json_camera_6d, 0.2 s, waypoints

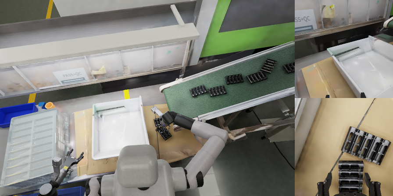R 110 232 1340, -10 42 90, 83 -46 30, 70. L -462 358 1118, 26 -56 79, 96 25 -14, 70. Camera 1334, -1 -54 -84
{"right": {"position": [0.110, 0.232, 1.340], "rotation": [-0.545, -0.782, 0.302, 0.833, -0.464, 0.302], "gripper": 0.070}, "left": {"position": [-0.462, 0.358, 1.118], "rotation": [0.123, -0.790, -0.600, 0.958, 0.253, -0.137], "gripper": 0.070}}

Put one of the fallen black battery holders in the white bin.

{"right": {"position": [0.108, 0.227, 1.346], "rotation": [-0.550, -0.765, 0.335, 0.833, -0.470, 0.293], "gripper": 0.070}, "left": {"position": [-0.462, 0.358, 1.117], "rotation": [0.123, -0.789, -0.601, 0.958, 0.252, -0.136], "gripper": 0.070}}
